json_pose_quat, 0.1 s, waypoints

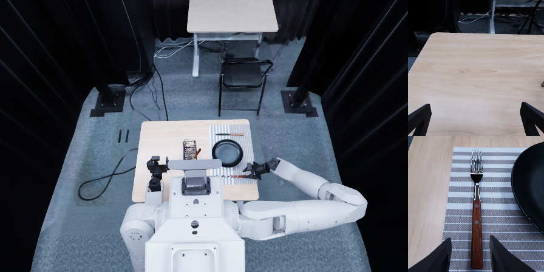R 353 -280 66, -1 76 -64, 100 1 0, 38. L 448 252 120, 93 2 -37, 2 -100 0, 89. Camera -145 -33 1453, 49 0 -87, -2 -100 -1
{"right": {"position": [0.353, -0.280, 0.066], "rotation": [0.301, -0.637, -0.645, -0.295], "gripper": 0.038}, "left": {"position": [0.448, 0.252, 0.120], "rotation": [0.005, -0.828, -0.010, -0.561], "gripper": 0.089}}

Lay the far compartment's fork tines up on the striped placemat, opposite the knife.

{"right": {"position": [0.357, -0.303, 0.113], "rotation": [0.292, -0.639, -0.643, -0.303], "gripper": 0.039}}
